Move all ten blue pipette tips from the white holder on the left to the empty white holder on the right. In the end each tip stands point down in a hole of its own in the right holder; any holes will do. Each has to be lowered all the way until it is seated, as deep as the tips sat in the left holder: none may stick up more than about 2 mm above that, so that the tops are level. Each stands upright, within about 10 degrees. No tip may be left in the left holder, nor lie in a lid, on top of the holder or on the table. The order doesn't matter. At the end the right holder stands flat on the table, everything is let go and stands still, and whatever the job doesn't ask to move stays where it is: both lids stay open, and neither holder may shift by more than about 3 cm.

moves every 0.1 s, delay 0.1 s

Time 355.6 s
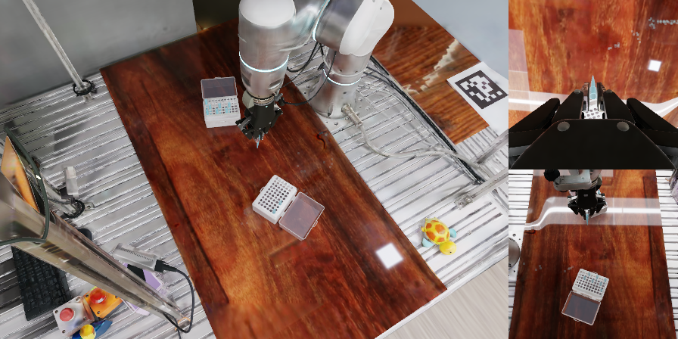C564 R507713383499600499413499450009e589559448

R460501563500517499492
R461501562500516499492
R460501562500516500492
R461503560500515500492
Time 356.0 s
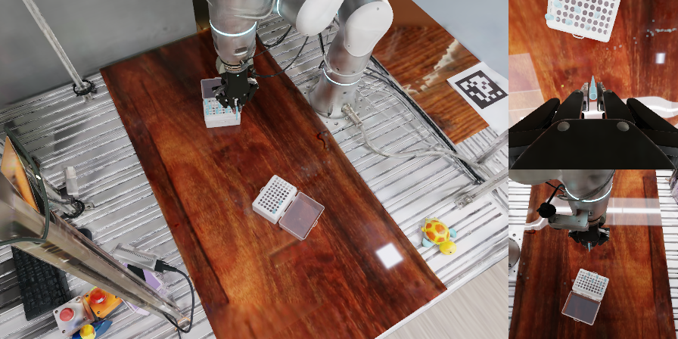C564 R492714408500600500405500470009e588559447

R463505560500514499492
R472516546500512499492
R478525532500510499492
R491524516500505499492
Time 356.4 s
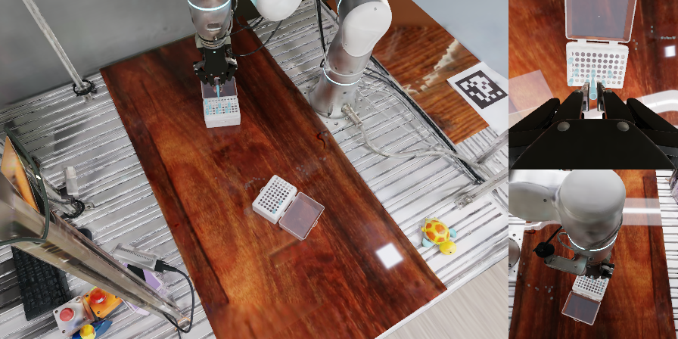C564 R479718426499600500401499485009e579559446

R497518507
R499508502
R501504501
hold
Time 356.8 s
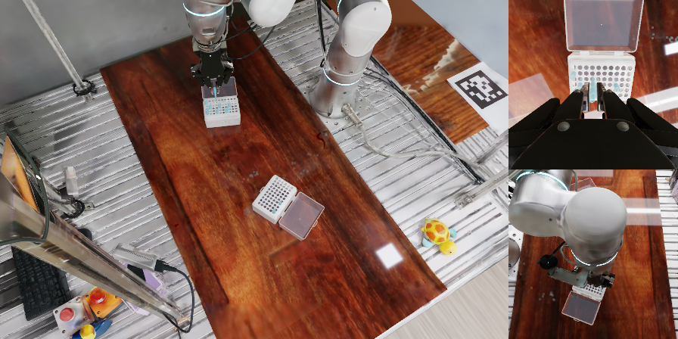C564 R478723427500600500401500487009e573559446

hold
R501502502
R501504502
R501505502
R502506502
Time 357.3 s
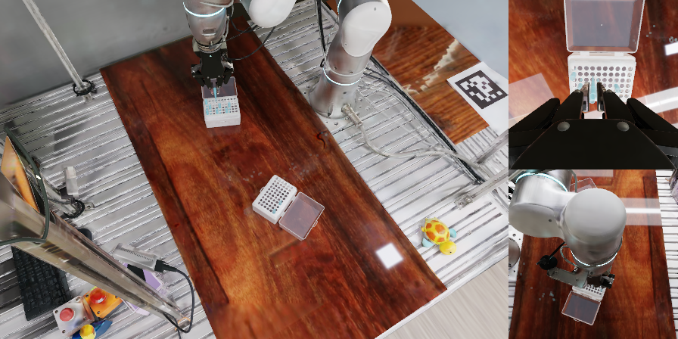C564 R478724427500600500401500487009e572559446

R502507502
R502509501
R502512501
R503514501
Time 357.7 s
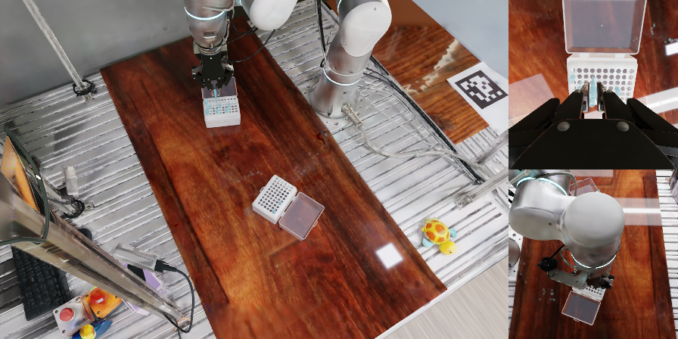C564 R478727428499600499401499487009e569559445

R503516501
R503517500
R503517500
R503516500
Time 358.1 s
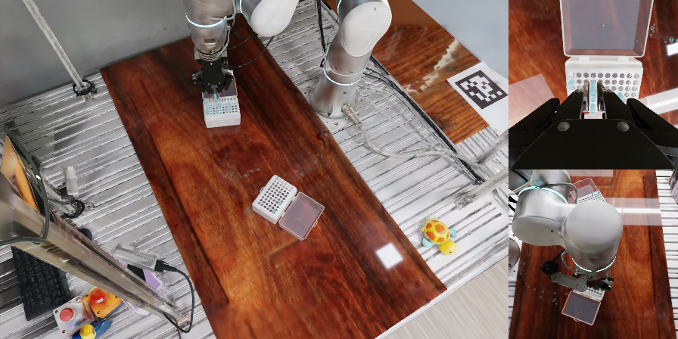C564 R478732428499600499401499487009e563560445

R502513500
R501510500
R500507500
R500504500
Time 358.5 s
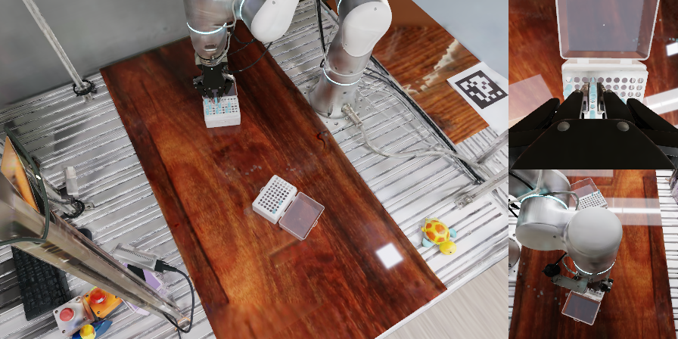C564 R478736427500600500401500487009e559561445

R500502499500500500514
R499500499500500501514
R500500499500500500514
R501500500500500500505
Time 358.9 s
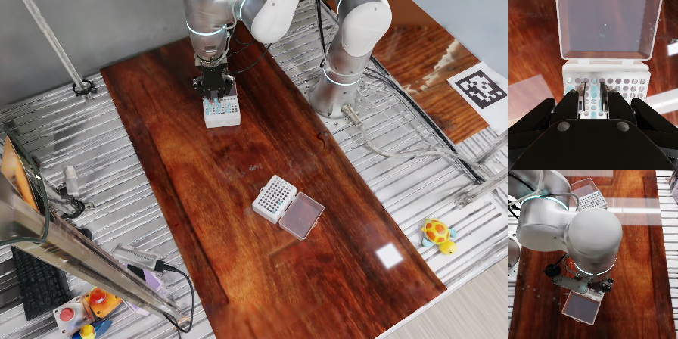C564 R478737427500600500401500488023e558561445

hold
hold
R498496499
R496493499
R494486498500500502500
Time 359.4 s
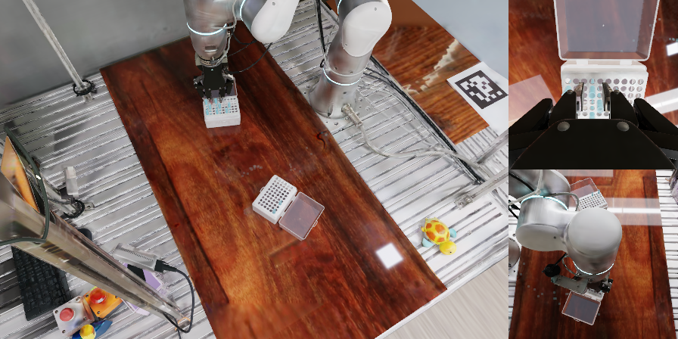C564 R478736428500600500401500488023e560561445

R494481497
R503475490500498501500
R508471482500497500500
R516477463500493501500
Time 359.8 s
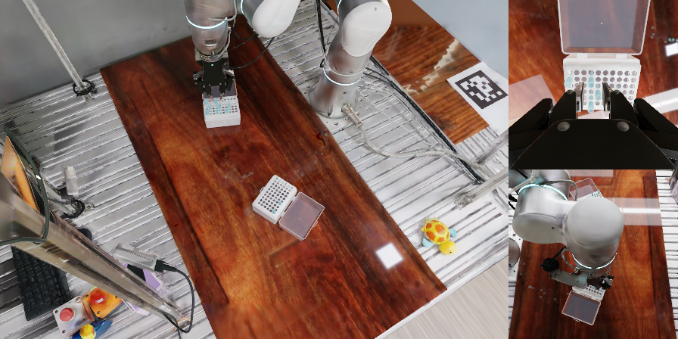C564 R481728425500600500401500487023e568560445

R523485448500491501500
R534495442500488500500
R535499441500487500500
R536501441500487499500
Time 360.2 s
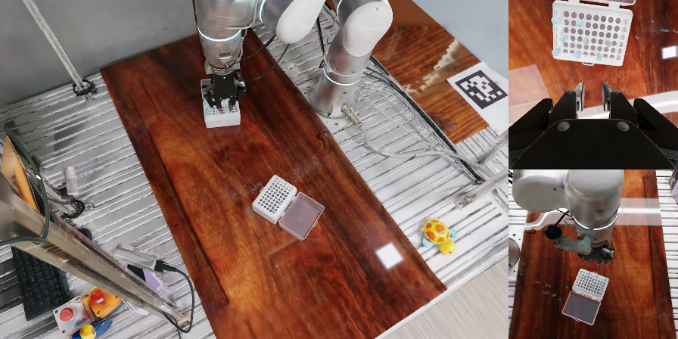C564 R490724404499600500403499474023e575559445

R535500441500486499500
R534500440500486500500
R534500439499485500500
R535500439499485499500
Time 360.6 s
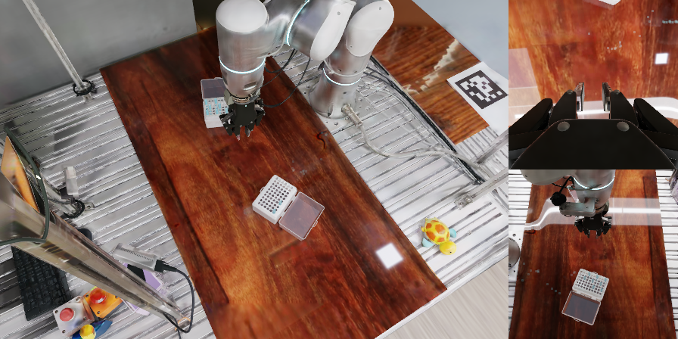C564 R503724380500600500410500456023e573559443

R534500439500486500500
R534499438500486500500
R536500438499486499500
R534501441499488499500
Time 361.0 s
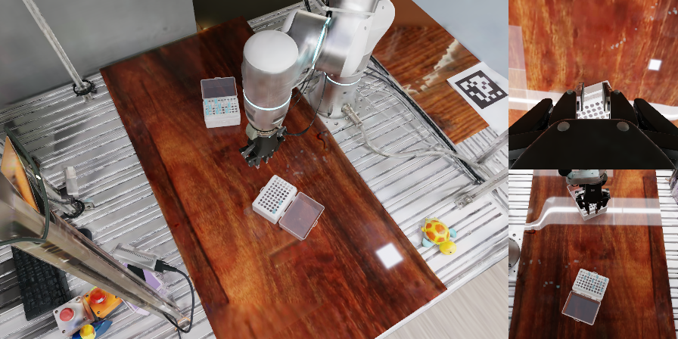C564 R516724357500600500419500441023e565560439

R533502444500489499500
R526509456500490499500
R519514465500491500500
R509515482500496500500
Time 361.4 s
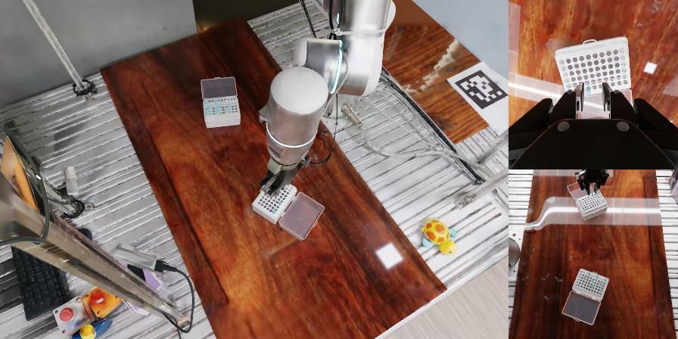C564 R526728338499600500429500430023e554562431

R504512491
R499507498
R500504500
hold
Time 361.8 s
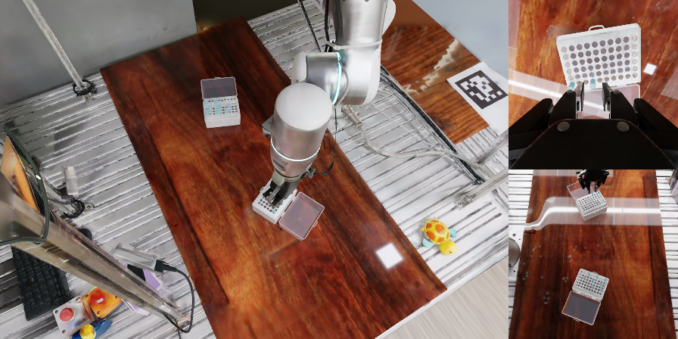C564 R526730336500600500429500430023e551564427

hold
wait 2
R501504501
R501508503
R502512505
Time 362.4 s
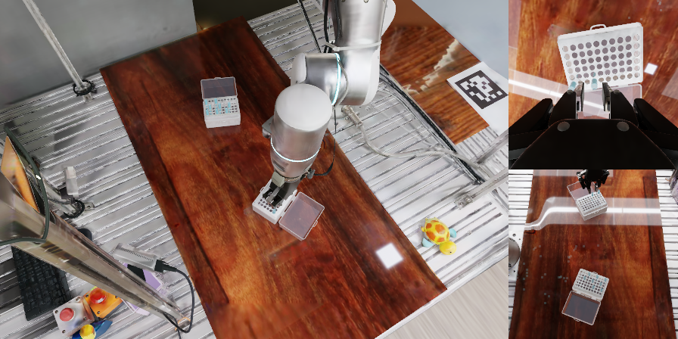C564 R526731336499600499429499429023e550564426

R501514504
R501512502
R500511502
R500507501
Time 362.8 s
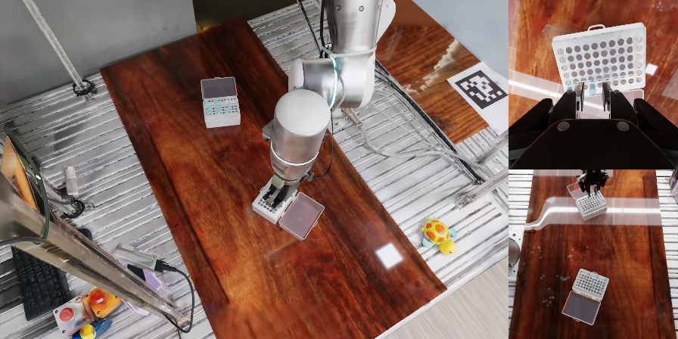C564 R526736336500600499429499429023e548565424

R500505502
R500501500500500500478
R500500500500500500478
R501499500500500500478
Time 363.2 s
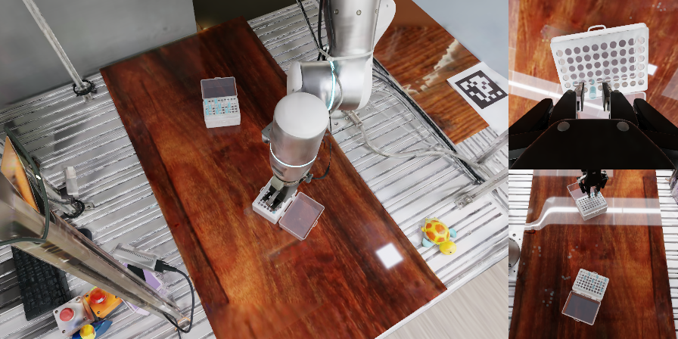C564 R526737336500600500429499430009e547565423

R501499500500500500492
R500499500500500500492
R500500500500500500492
R500497499
R500495497
R499490496
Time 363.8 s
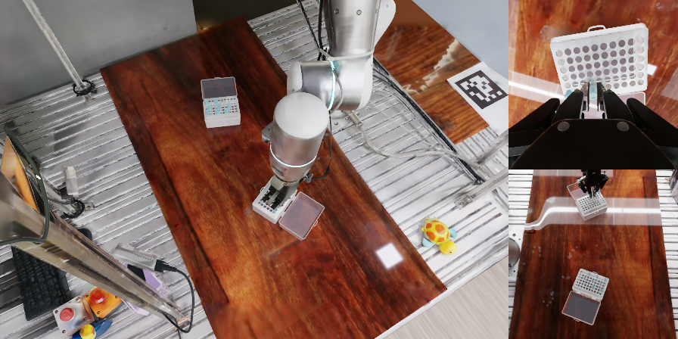C564 R526736336500600500429500430009e547565424

R499487496499499501492
R498483496
R499480497
R498476496
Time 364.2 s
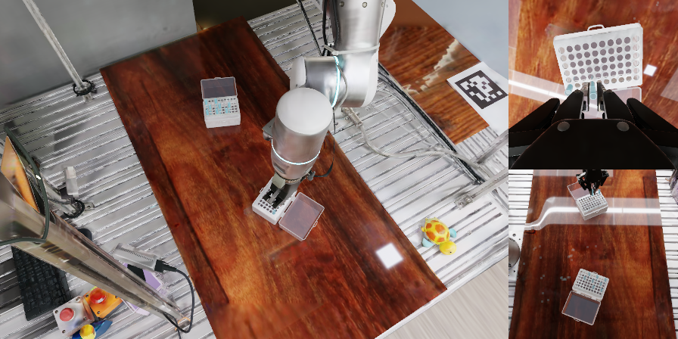C564 R526730336499600500430500429009e551563427

R498472495
R497469495
R497468495
R492470508499502501492
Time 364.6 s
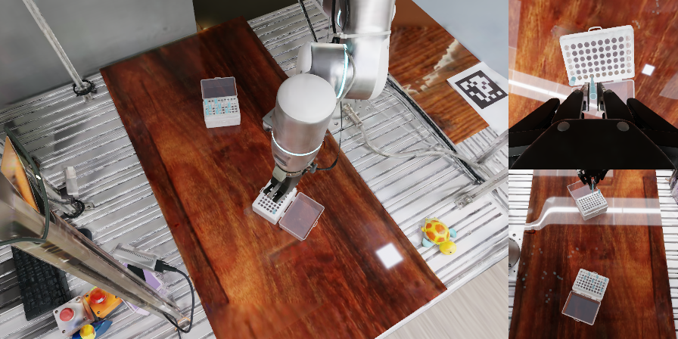C564 R526721336500600500430500429009e558561433

R487472521499504501492
R478483541500507501492
R474492554500508501492
R473500563501511501492
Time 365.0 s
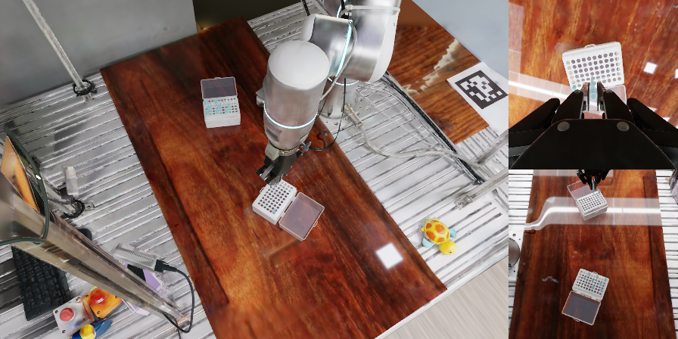C564 R520713349499600499425499434009e570559441

R472501565501512501492
R472501564501513500492
R471501564501515500492
R472501563500515500492
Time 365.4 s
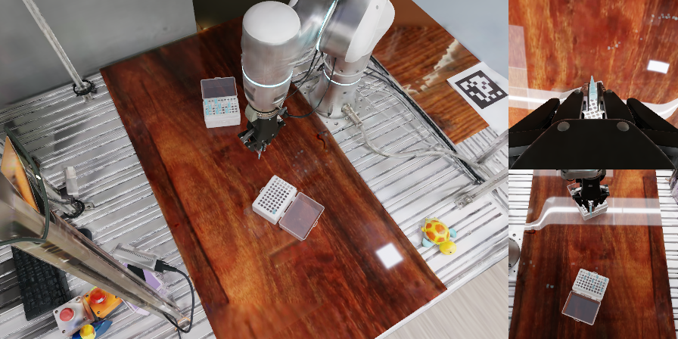C564 R509713374499600500415499448009e584559447

R473501564500515500492
R473501564500515500492
R474501563500515499492
R475501563500515499492
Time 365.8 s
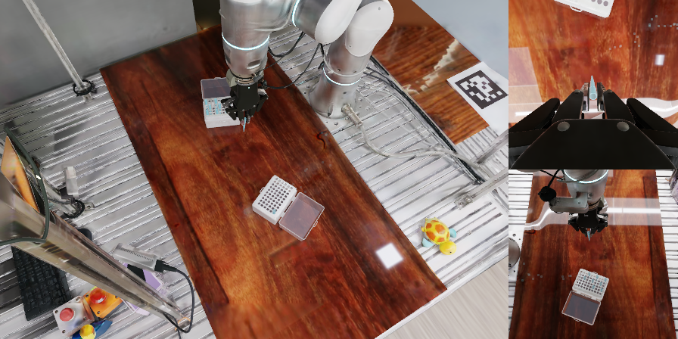C564 R499714398499600500407499464009e591560448

R475501563500514499492
R477505561500513499492
R478508559500512499492
R486518543501510499492
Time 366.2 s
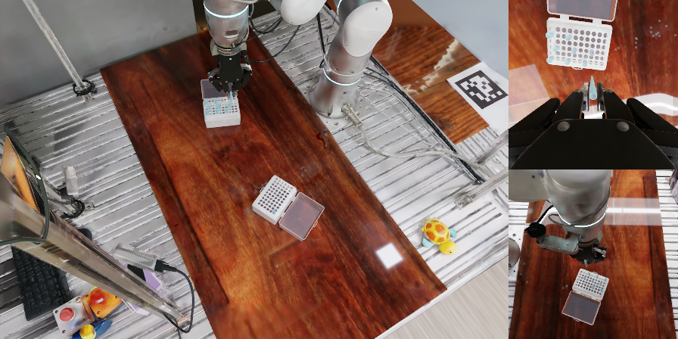C564 R490715421500600500402500480009e589559446

R491525528501509499492
R498523513500504499492
R500516507
R500508502
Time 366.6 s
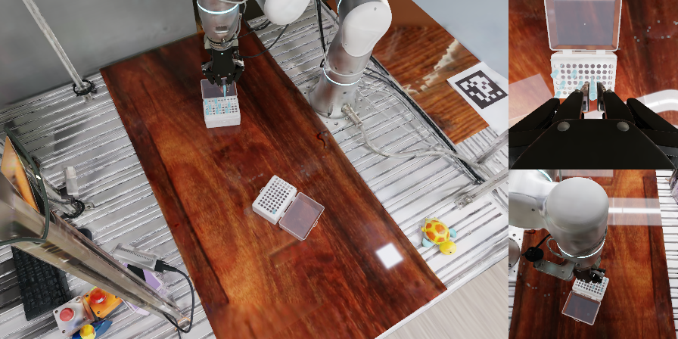C564 R486722428500600500401500488009e582559446

R501503501
hold
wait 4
R502502502
R503503502
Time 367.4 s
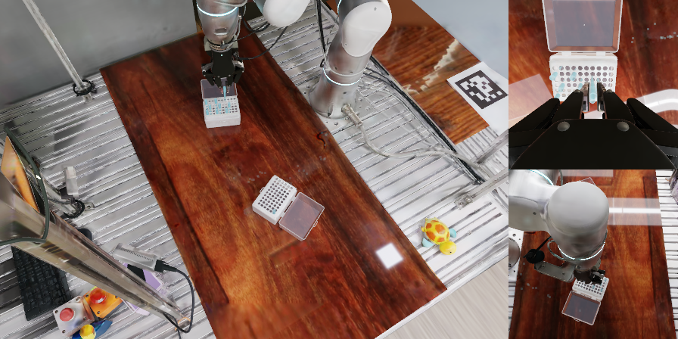C564 R486723428500600500401500488009e580559446

R503505501
R502505501
R502507501
R502509500
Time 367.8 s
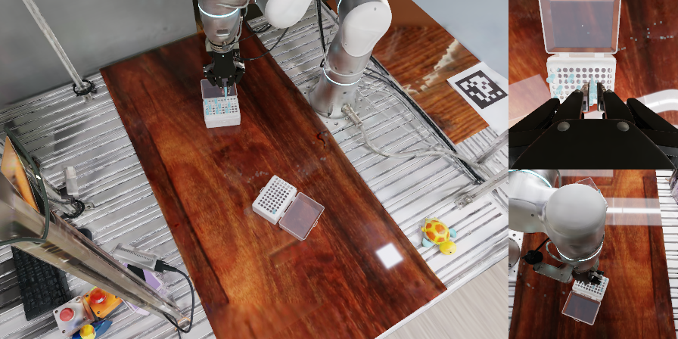C564 R487725429500600500401500488009e579559446

R502512500
R502514500
R503516500
R503517500
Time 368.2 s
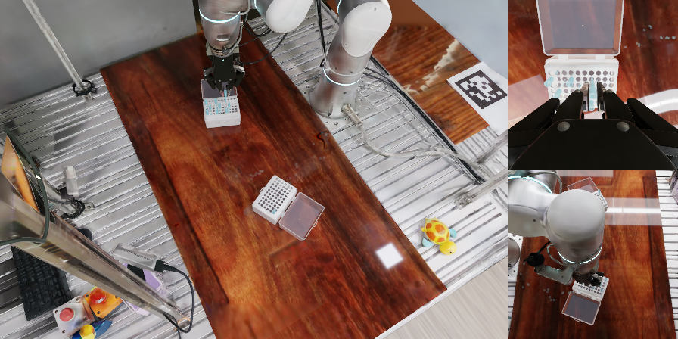C564 R486729429499600500401499488009e574559445

R502517500
R502516500
R501513499
R501511499
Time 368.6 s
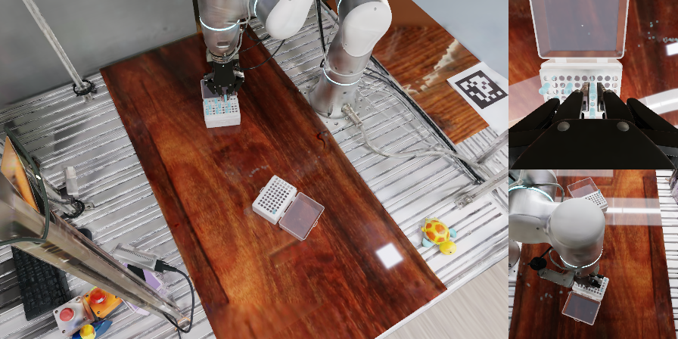C564 R486735428500600500401500488009e567560445

R500507499
R500504499
R499501499500499500514
R499500498500499501514
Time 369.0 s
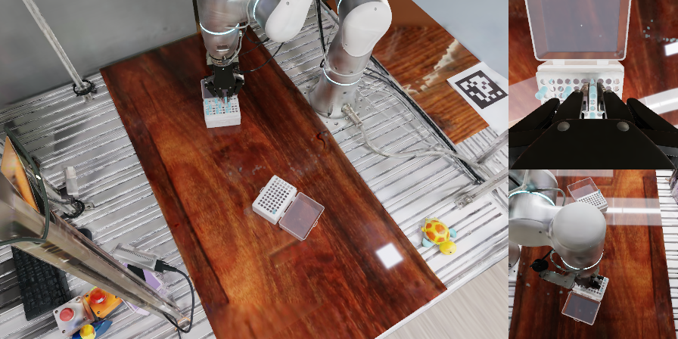C564 R486737428500600500401500488009e564560445

R499500498500500501514
R500500499500500500505
hold
hold
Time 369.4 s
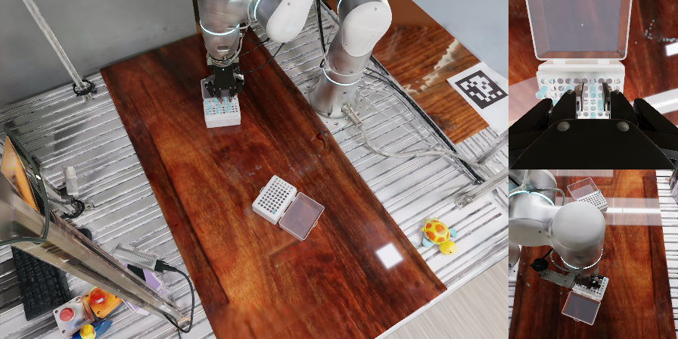C564 R486737428500600500401500488023e565560445

hold
R497496499
R496493498500500501500
R494486497
R496481498500499501500
R499474488499497502500
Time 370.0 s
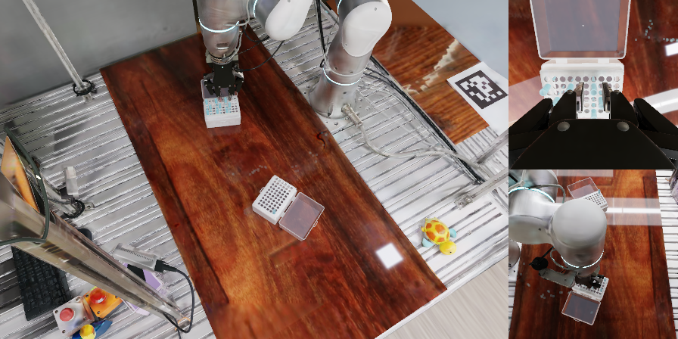C564 R486732428500600500401500487023e571559445

R503470480499496501500
R513477461500493501500
R517485444500491501500
R525495436500488500500
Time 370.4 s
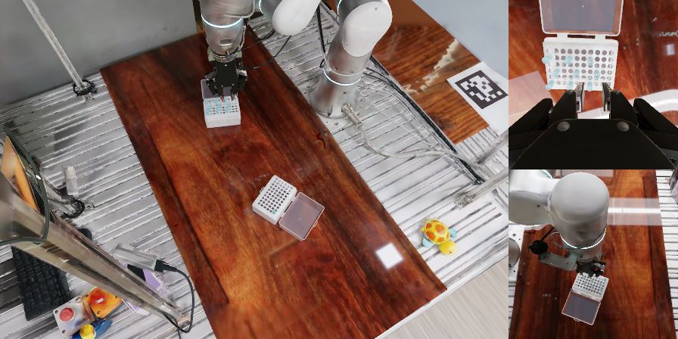C564 R491725415500600500402500481023e579559445

R525499435500488500500
R526500434500487500500
R526500434500485500500
R526500434499485500500
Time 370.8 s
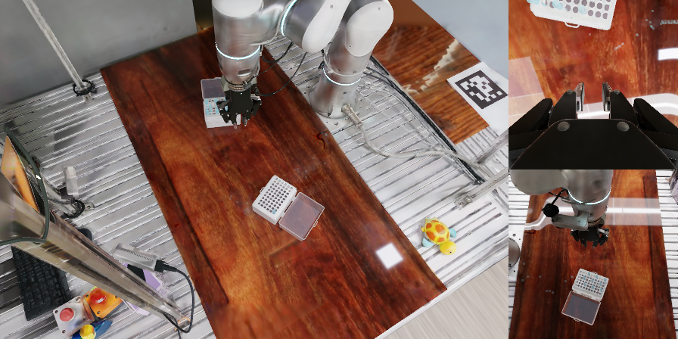C564 R500724390500600500406500466023e576559445

R526500434499485500500
R526500434500485499500
R526499432499486499500
R525499432499487500500
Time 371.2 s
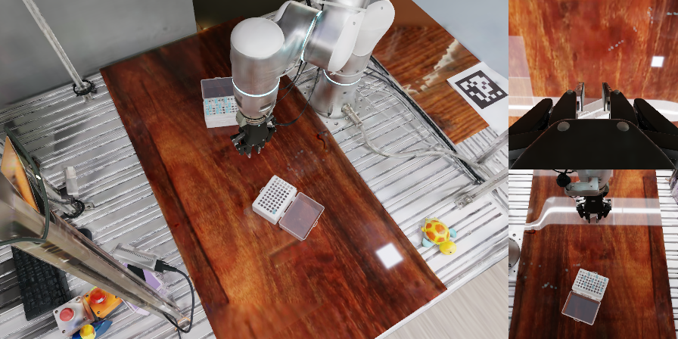C564 R509724365500600500414500448023e567560440

R526499433499486500500
R526501435499487499500
R525502437500489499500
R519508450500491499500
